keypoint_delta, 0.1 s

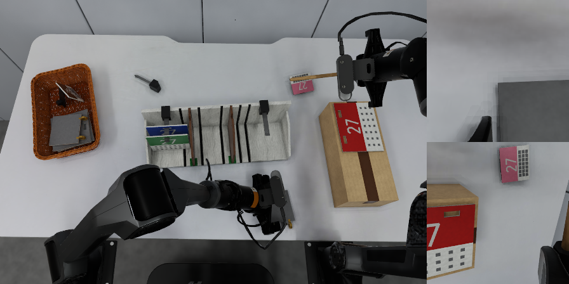R 334 591 409, -5 87 49, -12 -50 86, 16. L 186 849 146, 70 71 5, 13 -7 -99, 99. Camera 877, 1 93 37, 100 -1 0

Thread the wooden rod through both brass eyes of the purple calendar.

R500500500498492514502507487 L500502500501499495499500504
